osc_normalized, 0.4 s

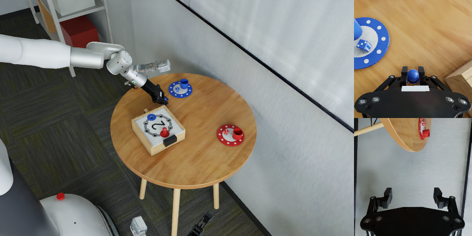R 453 -399 114, 85 35 -39, 38 9 92, 65. L 637 146 31, 56 -32 -77, -49 -87 0, 15. Camera 223 -614 911, 35 56 -75, 86 -51 2

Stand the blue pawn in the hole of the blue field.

[0.000, 0.000, 0.000, 0.000, 0.000, 0.000, -0.90, -0.057, -0.040, 0.211, 0.003, 0.010, -0.077, 1.00]
